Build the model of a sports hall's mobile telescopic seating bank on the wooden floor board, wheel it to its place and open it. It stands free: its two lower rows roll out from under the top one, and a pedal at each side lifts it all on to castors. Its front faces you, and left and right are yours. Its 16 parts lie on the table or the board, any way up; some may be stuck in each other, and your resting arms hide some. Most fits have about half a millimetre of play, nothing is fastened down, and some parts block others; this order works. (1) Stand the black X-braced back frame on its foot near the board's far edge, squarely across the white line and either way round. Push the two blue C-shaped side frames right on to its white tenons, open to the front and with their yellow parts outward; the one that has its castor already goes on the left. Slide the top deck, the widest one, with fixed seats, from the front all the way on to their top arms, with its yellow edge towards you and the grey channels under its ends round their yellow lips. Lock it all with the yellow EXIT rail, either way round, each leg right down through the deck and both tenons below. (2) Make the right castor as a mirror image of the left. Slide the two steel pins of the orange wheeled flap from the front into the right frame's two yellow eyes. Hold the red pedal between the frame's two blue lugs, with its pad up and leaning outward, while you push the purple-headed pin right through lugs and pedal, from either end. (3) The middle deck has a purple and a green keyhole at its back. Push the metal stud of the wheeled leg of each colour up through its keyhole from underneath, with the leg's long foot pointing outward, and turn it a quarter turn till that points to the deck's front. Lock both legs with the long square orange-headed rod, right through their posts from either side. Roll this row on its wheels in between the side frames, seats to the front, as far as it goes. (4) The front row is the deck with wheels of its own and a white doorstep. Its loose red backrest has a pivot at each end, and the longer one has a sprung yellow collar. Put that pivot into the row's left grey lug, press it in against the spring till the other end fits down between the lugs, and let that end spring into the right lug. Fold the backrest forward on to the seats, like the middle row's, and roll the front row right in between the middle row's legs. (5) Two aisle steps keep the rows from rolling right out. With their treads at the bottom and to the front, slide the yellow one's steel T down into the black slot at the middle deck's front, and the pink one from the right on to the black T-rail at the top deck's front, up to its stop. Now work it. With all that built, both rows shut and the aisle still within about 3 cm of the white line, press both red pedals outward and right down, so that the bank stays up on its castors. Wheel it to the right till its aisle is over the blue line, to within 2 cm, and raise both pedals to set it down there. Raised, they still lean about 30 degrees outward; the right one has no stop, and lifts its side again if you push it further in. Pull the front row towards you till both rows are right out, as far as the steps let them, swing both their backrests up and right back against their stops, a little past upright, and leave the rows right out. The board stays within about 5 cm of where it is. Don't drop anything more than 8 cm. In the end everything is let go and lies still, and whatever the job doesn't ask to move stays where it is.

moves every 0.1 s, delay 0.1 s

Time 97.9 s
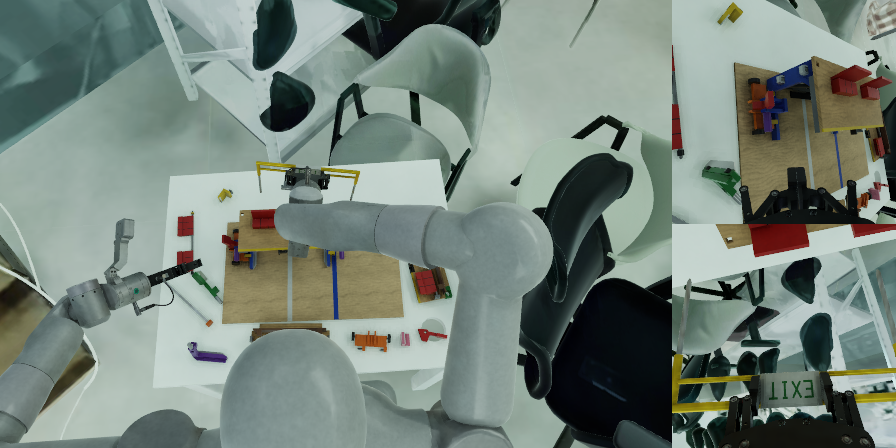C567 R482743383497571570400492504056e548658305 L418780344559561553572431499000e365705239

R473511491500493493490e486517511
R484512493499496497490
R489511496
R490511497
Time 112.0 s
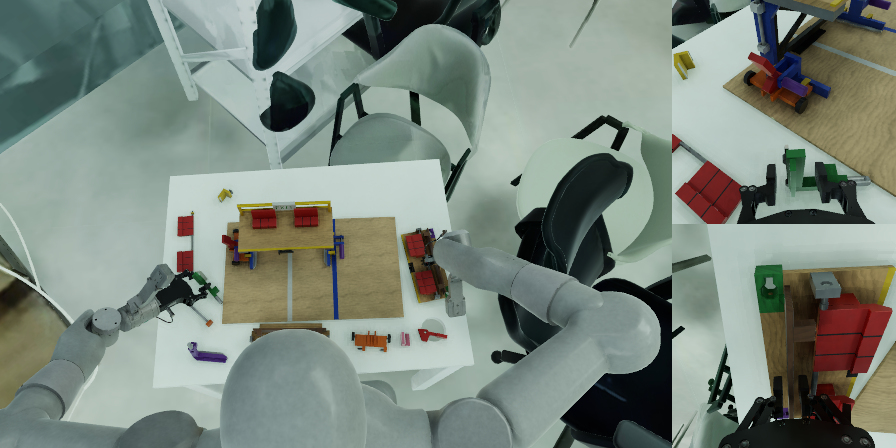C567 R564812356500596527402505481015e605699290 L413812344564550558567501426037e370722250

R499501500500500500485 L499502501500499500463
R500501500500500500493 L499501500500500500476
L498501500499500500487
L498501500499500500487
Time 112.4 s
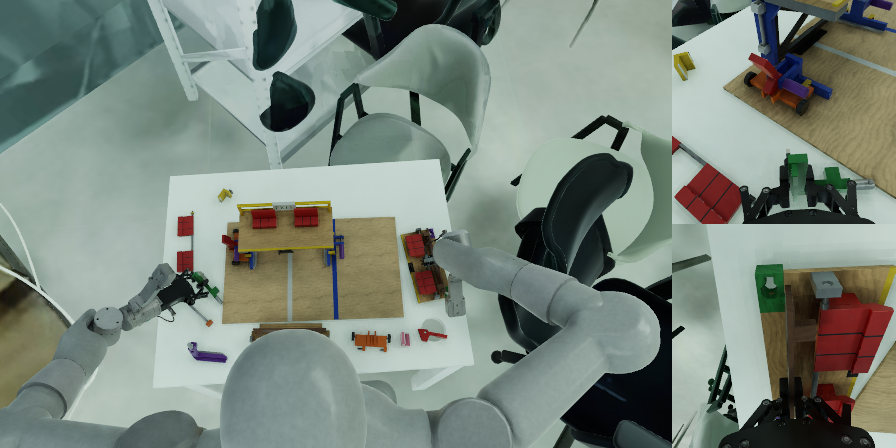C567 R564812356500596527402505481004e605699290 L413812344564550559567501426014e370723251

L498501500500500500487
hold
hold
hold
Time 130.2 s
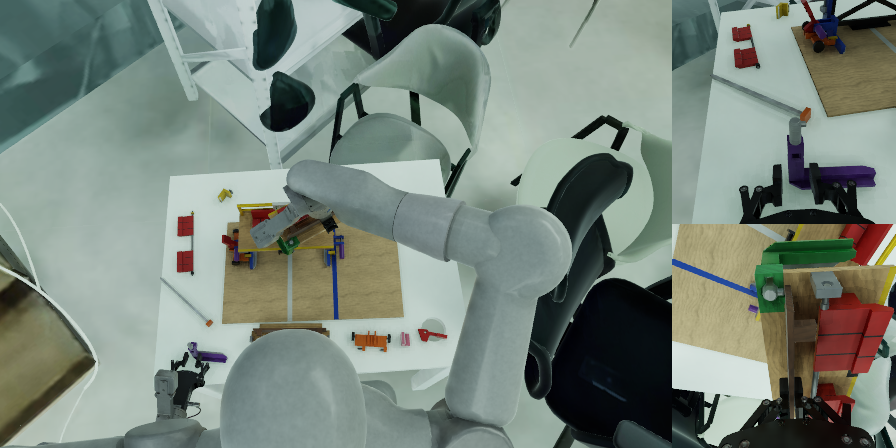C567 R492749359504597524448482584004e557660306 L411812295507542590600500492025e367717235

L501501506
L502502507
L502502508
L501501505500500500475
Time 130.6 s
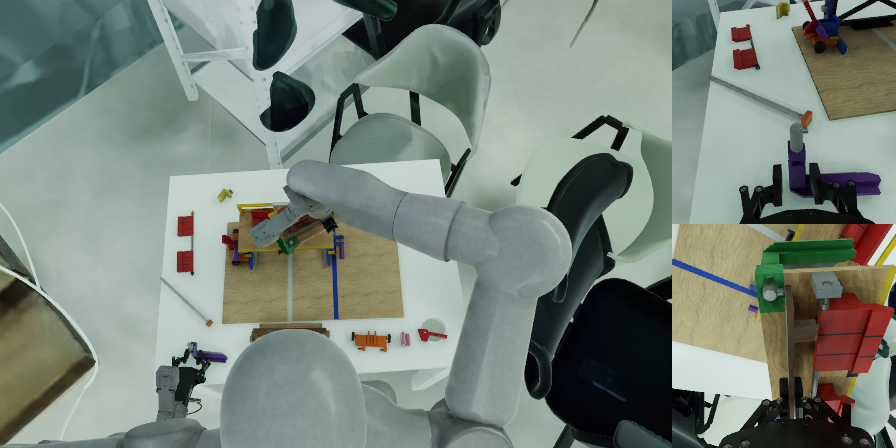C567 R492749359504597524448482584004e557660306 L412813298507542590600500492025e367718235

L500500503500500500475
L501500502500500500486
L501500501500500500487
L500500501500500500487
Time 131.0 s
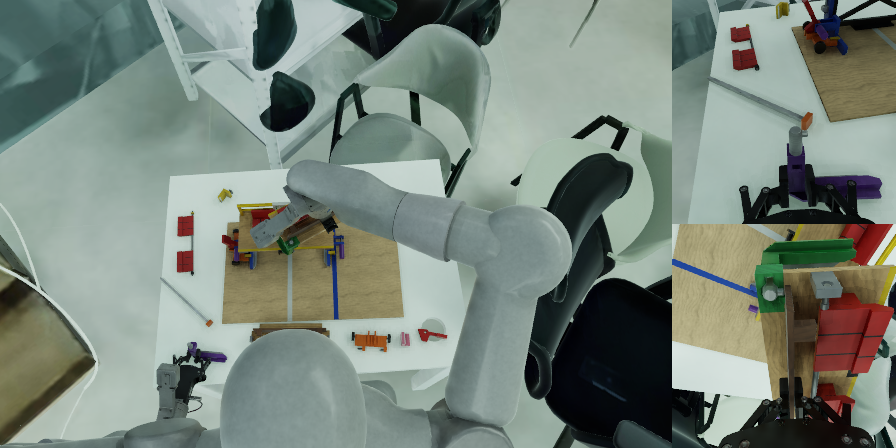C567 R492749359504597524448482584004e556659306 L412813298507542590600500492014e367717235

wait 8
R487497498506495500497 L502488500500503500490
R475493495512489499497 L504477500500505501490
R467491491513486499497 L505480502501511502490
R467491491513486499497 L510488503501516502490
R467491492514486499497 L508492504501518504490
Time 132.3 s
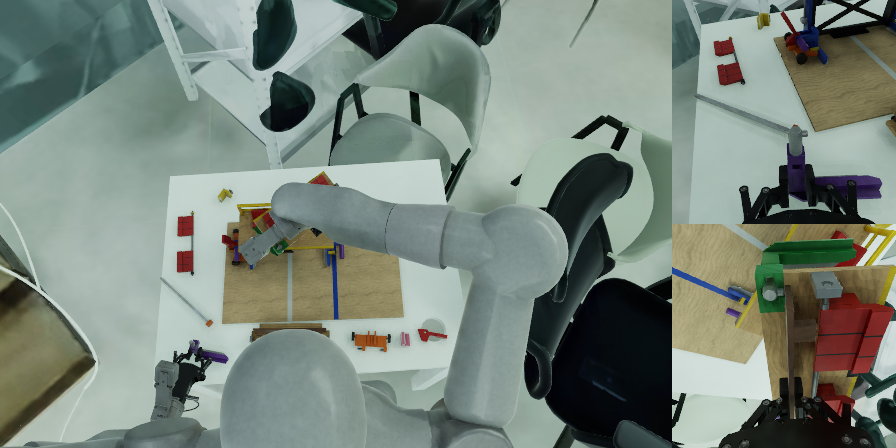C567 R483746358499592539438469572004e554657305 L415807298518543589598501480014e366711234

R466491491514486499497 L508493504501518504490
R467492490514486499497 L507493504502518504490
R469493490513486499497 L508493503502518503490
R473495490512485498497e491501501 L508494503501518503490
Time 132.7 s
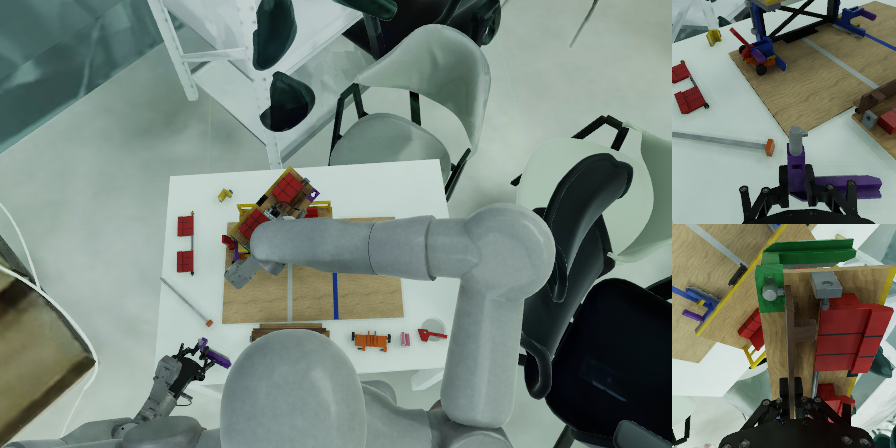C567 R469742354489581557425456549004e549655303 L420804299542543580587506451014e365704232

R476495491512484497497e493501501 L508494504501518504490
R480500488509484497497 L507493505502518504490
R482501488509484496497 L508493504502518503490
R488501490509484494497 L508493504501518504490
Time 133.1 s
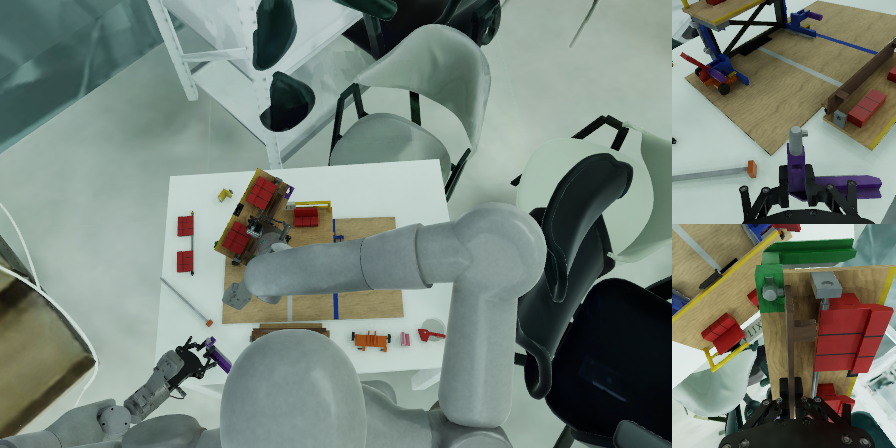C567 R462740351480573565416453527004e546654303 L424802300558544568573510432014e365702231

R491503489508483493497 L508493505501518504490
R495504490507483493497e505498499 L508493505502518503490
R498505490506483493497e507500500 L509494505502518503490
R501508489504484493497 L511494504502518503490
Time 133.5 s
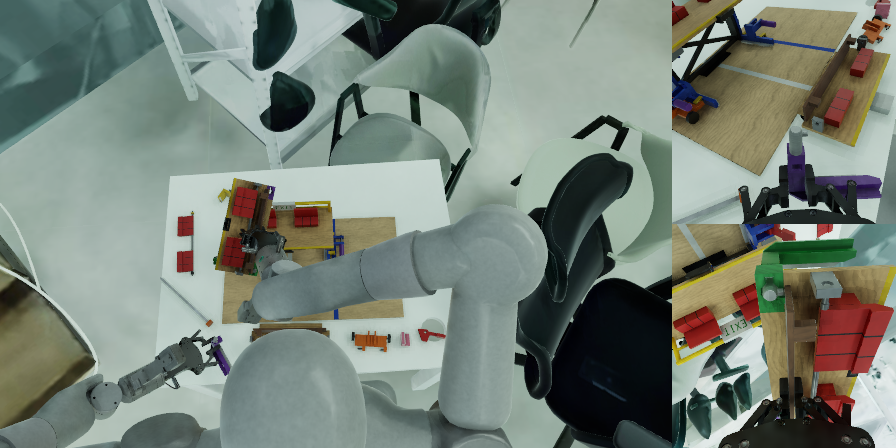C567 R458741348470567568409459499004e546652301 L428800301572547551551513415014e365701232

R502507490505484492497 L510493505502518503490
R502505491505484492497 L510493505501518503490
R502505491505484492497 L510493505501518503490
R502505491505484492497e508498498 L511493505502519503490
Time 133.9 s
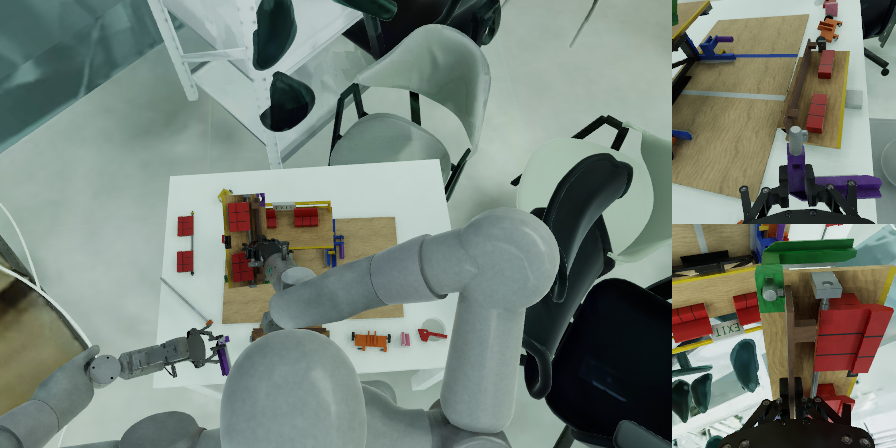C567 R459743344461566564408470475004e548650299 L433798301581550530527515405014e365704234

R503506491505484492497e509500499 L511494505502519503490
R503507490505485492497 L511494505502518503490
R503507490505484492497 L511494505502518503490
R502506491505484492497 L511493505501518502490
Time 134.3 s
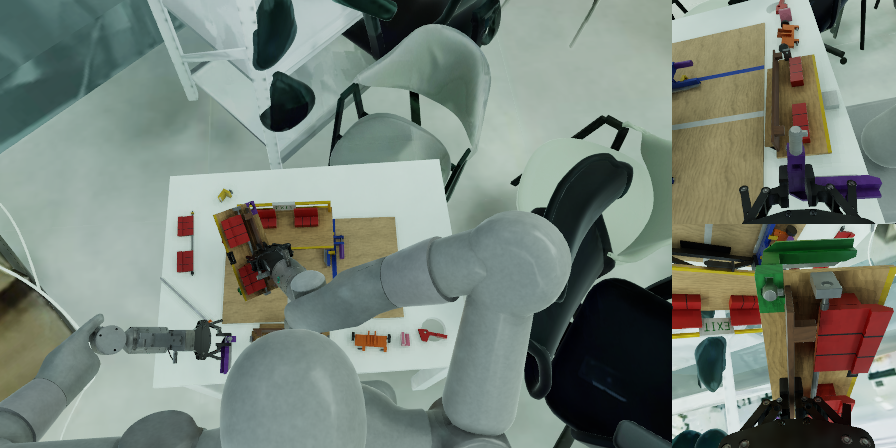C567 R459746340453566559415485449004e551649298 L437796302584554505496516401014e366710241

R503506491505484492497e508500499 L511493505501518502490
R502506491505484492497e510503501 L511494505502519503490
R503507490504485492497 L511494505502519503490e508519522
R502508490504484492497 L511493505501518502490e509518524
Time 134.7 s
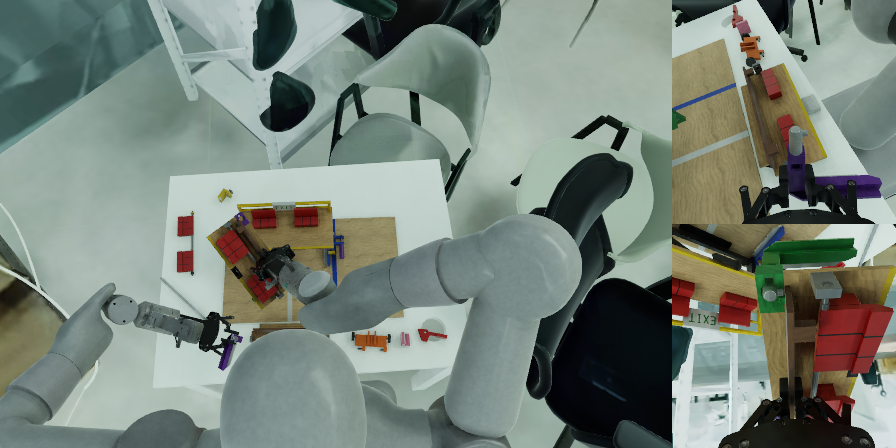C567 R460748337448567553427498432004e553648297 L441794302581558486472516405014e367715249

R502506491505484492497e507501500 L512494504501518502490
R503506491505484492497e509503502 L511491502502517502490
R502507489504485493497 L511487500502515502490
R502507490505485492497 L507491501501508501490
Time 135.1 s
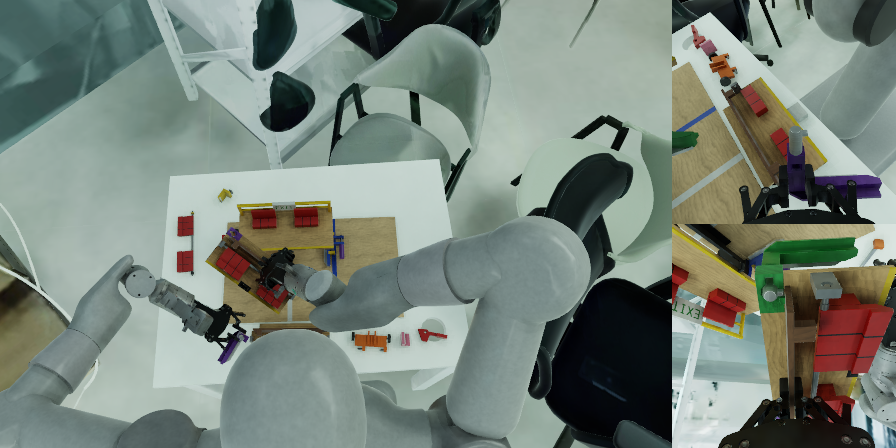C567 R461750332443569545448512415004e555648296 L445790303571561465447515417014e371719258

R502507490505484492497e505502501 L504496502e501491509
R502507490505483492497e508505503 Le499488506
R502507490504484492497 L498500500
R502506491504485492497
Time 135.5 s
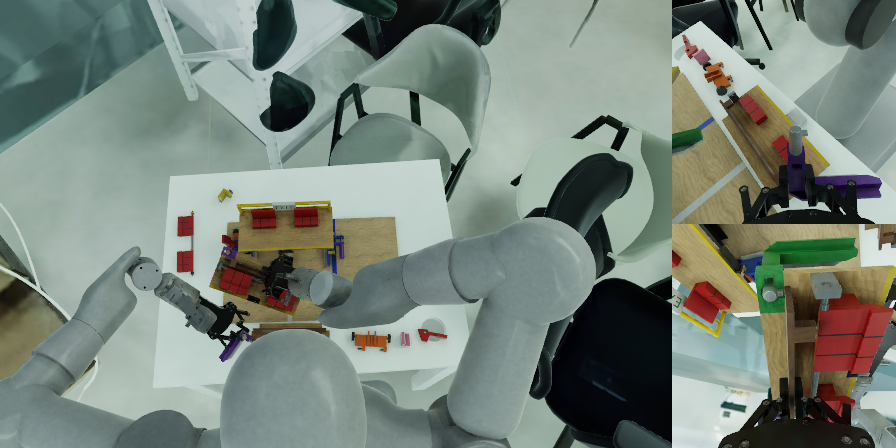C567 R461753328442573536473524407004e557648296 L446789303571561464445516418014e371718261

R502506492505485492497e504503502
R502506492506484492497e506506505
R501506490504484493497 Le499490505
R501506491504484493497 Le500488506
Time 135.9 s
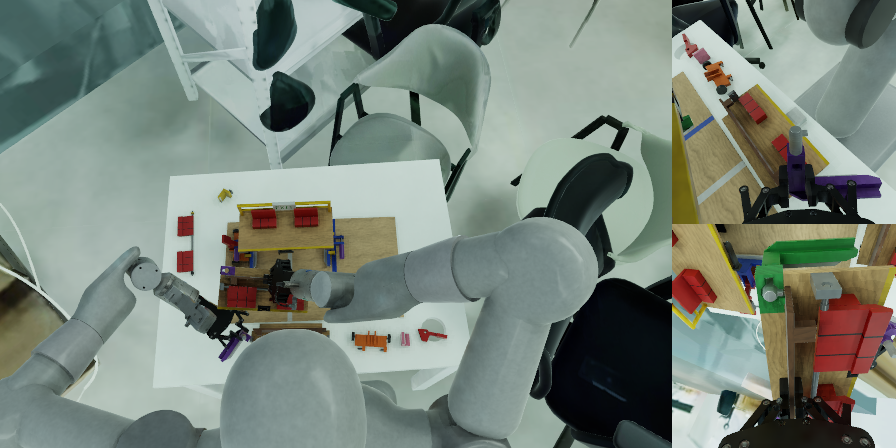C567 R462755324443577528498533406004e557648296 L447789303571560464445516418014e371717262

R502507492505485492497
R502507492506485492497e500503504
R502507491506484491497e502506505
R500506490504484492497
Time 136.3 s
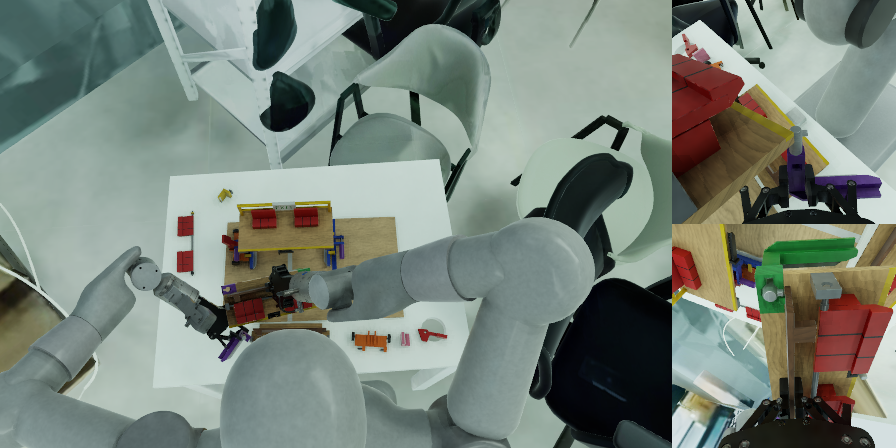C567 R463757322446581523521540411004e556647296 L446789303571561464445516418014e371714263

R500506490504484493497 Le500491505
R501506491505484493497 Le500490506
R502506491505484492497e497503503
R502506491505484491497e498505505
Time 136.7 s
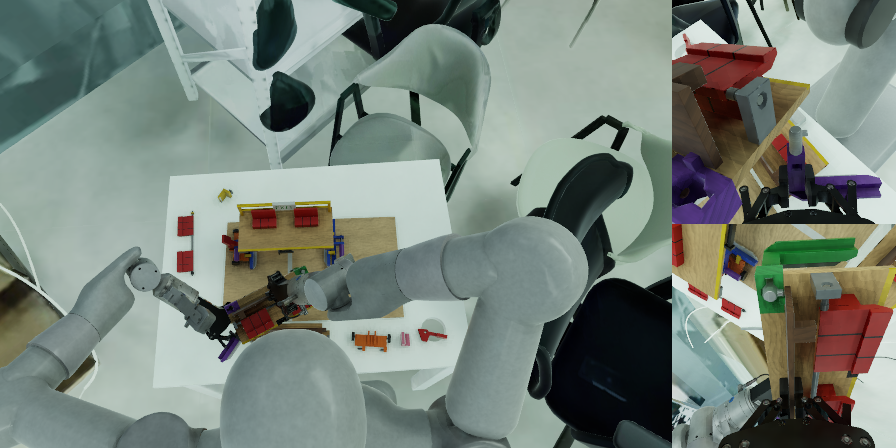C567 R464760318450585516546542422004e554647296 L446789303571561464445516418014e371712264

R500506490504484493497
R500506491505485493497
R501506492504487493497 Le501492505
R501505494503490495497e499505505 Le501491506
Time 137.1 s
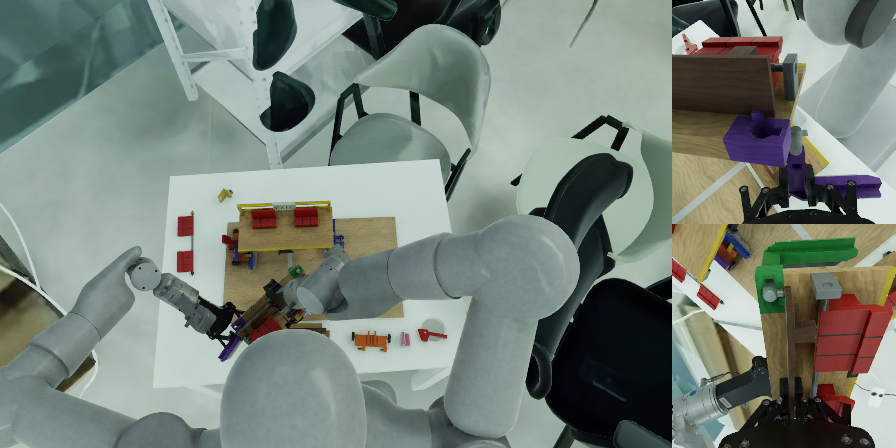C567 R465762314456589512566541437004e551648297 L446789303571561464445516418014e371711264

R501504494503490495497e502508508
R500504492503490495497
R500504493503490495497
R500503495502494497497e498503503
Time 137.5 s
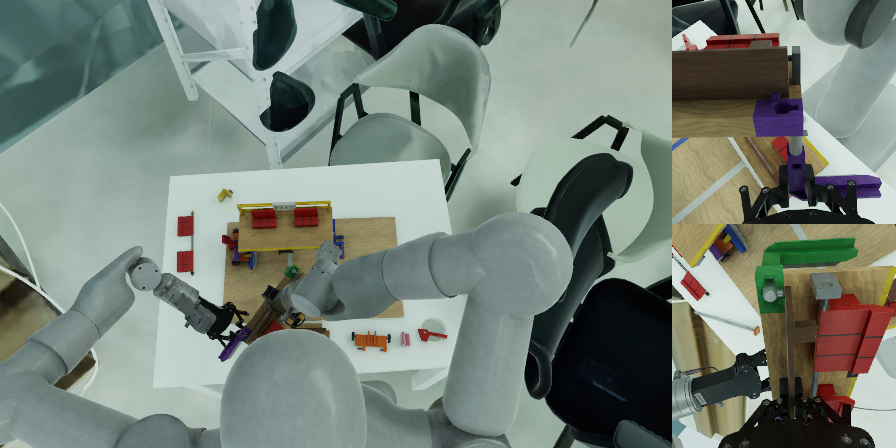C567 R465763312461592511578539450004e550649298 L446789303571561464445516418014e371709266

R499501499e502504504 Le501495503
R499501498 Le501495503
R500501498
hold
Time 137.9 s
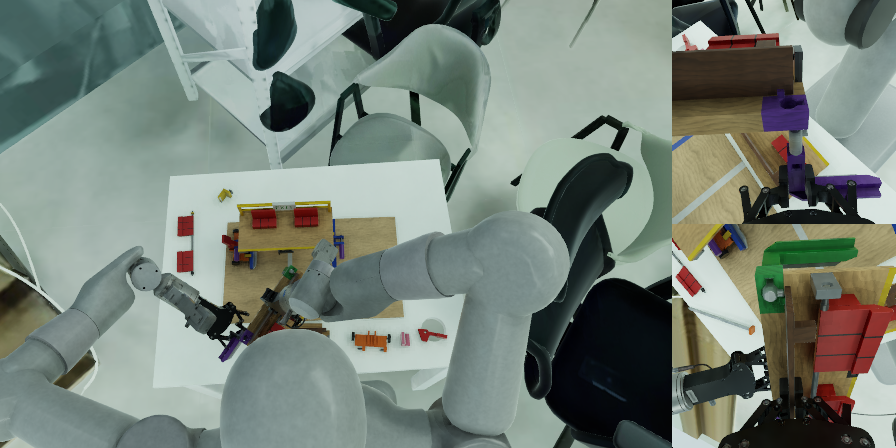C567 R465764312463592511580538453004e550649298 L446789303571561464445516418014e371708267

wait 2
L502498501
L504496502
L503497501
L502498500
hold
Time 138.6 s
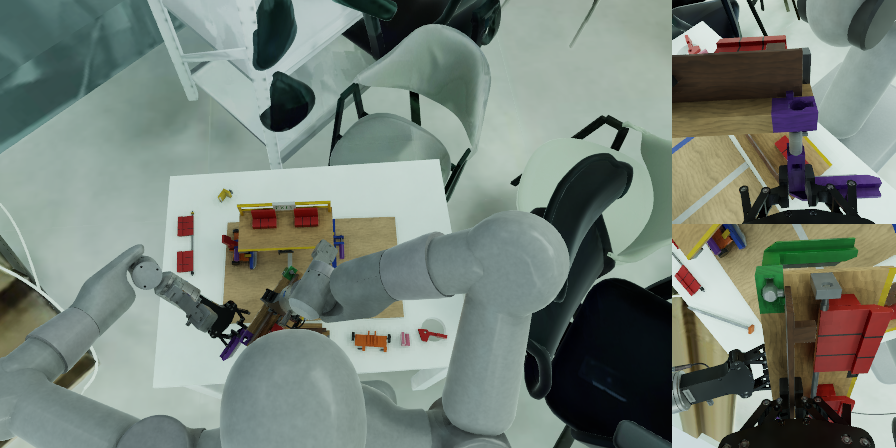C567 R465764311462592511580538453004e550649298 L447788304571561464445516418014e372708267

hold
L500499499
L501499498
hold
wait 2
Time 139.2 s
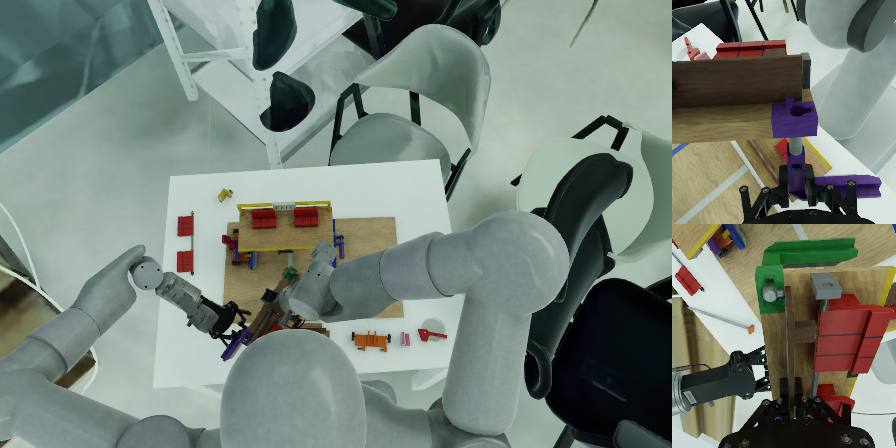C567 R465764311462592511580538453004e550649298 L448787303571561464445516418014e371708266

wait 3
L500497499
L500495498
L500495498
L501495498
L501494497
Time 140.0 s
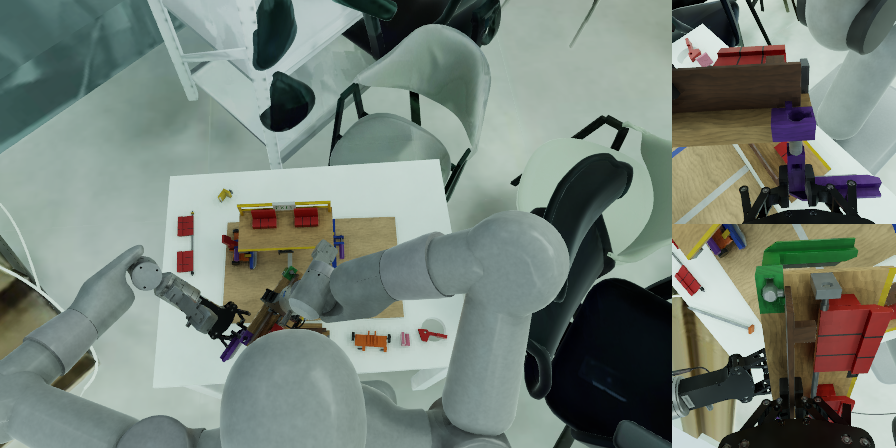C567 R465764311462592511580538453004e550649298 L448786303571561464445516418014e371707266

L501495498e500491502
L501495498e500490503
L502494497
L503494498
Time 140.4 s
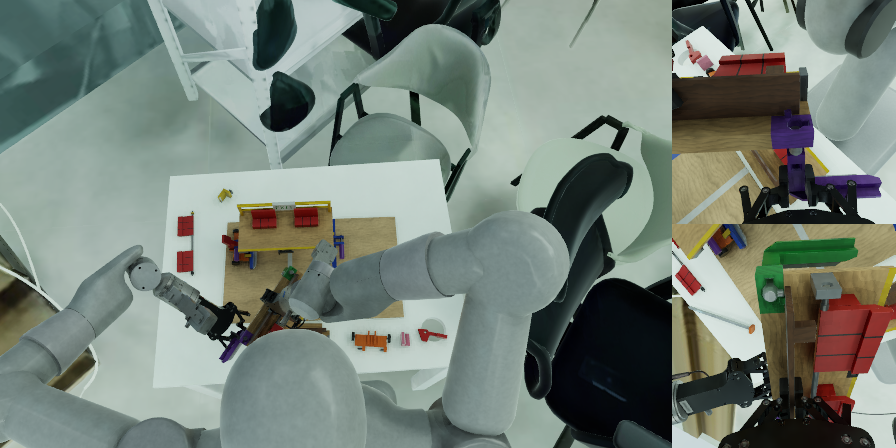C567 R465764311462592511580538453004e550649298 L448784302571561464445516418014e371705265

L503493498
L503492497
L502493498
L502496499e501494502
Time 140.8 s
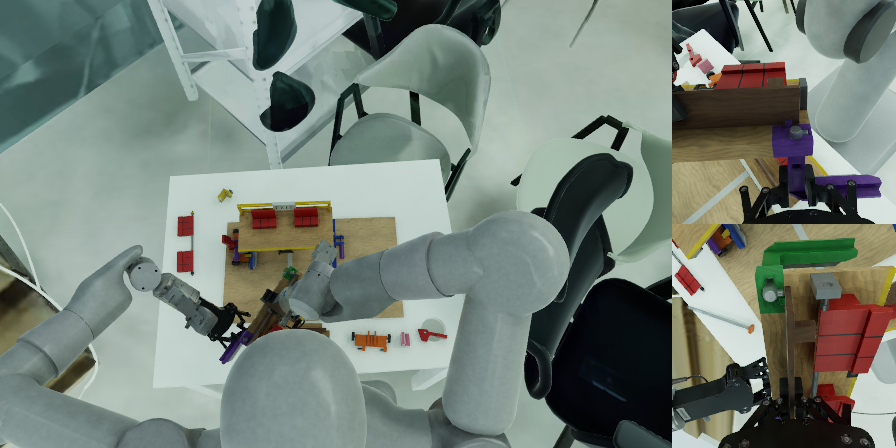C567 R465764311462592511580538453004e550649298 L449782301571561464445515418014e370703265

L501498500e501494503
L501498500
L502499500
L502499499
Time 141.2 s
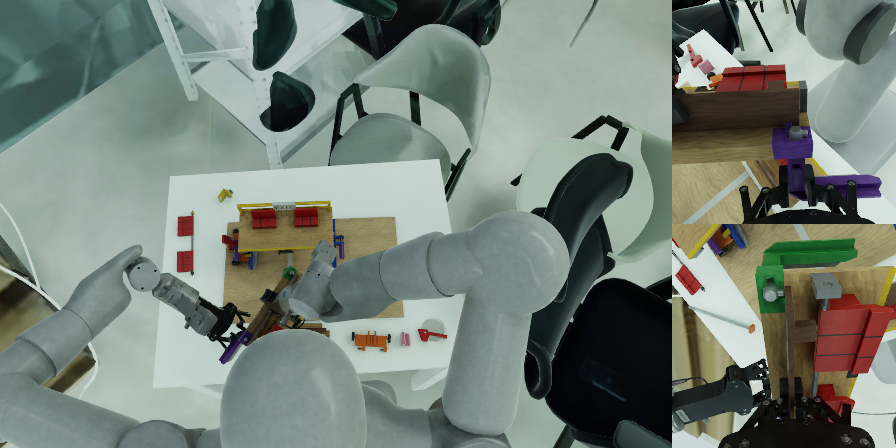C567 R465764311462592511580538453004e550649298 L448782301571561464445515418014e370702264

L502499499
L502499500
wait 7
L500500500501492497490
L500500500502485494490
L499500499503482493490
